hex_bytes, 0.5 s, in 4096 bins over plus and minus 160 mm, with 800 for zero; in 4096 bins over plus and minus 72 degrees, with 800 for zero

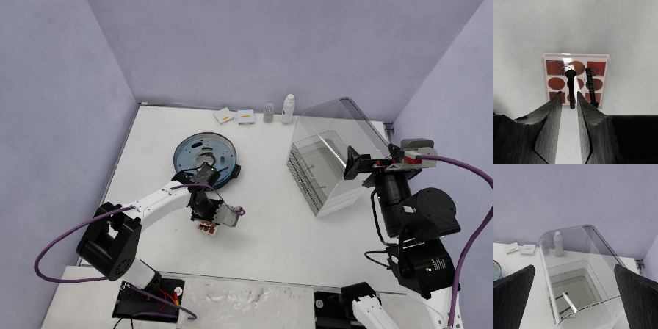R 278 492 340, -4 -10 99, 100 -5 4, 86. L -125 907 329, 33 94 -9, -32 2 -95, 15. Camera 943, 1 86 52, 100 -1 0

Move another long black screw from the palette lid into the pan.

8008008008008008000008047FA7E37EC801809D35
